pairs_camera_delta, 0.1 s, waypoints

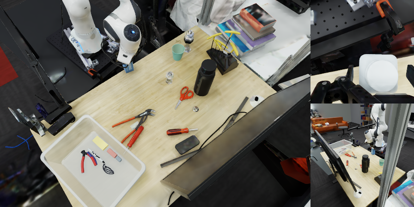R -160 -264 1179, -19 6 98, 89 -41 20, 85. Camera 1029, 0 -46 -89

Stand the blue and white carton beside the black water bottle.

position x=-1 y=+8 z=+2 rotation rx=-0.3 ry=-0.1 rz=-0.6 grip=-40
